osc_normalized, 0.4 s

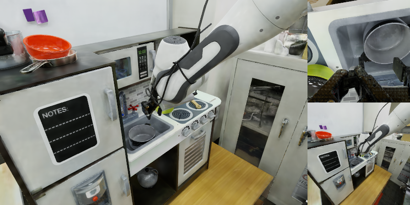R 746 23 85, 34 -1 -94, 12 99 3, 50. Camera 219 452 518, 68 -55 -48, -65 -76 -4

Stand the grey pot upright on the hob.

[0.005, 0.022, -0.044, 0.001, 0.007, -0.010, -0.13]
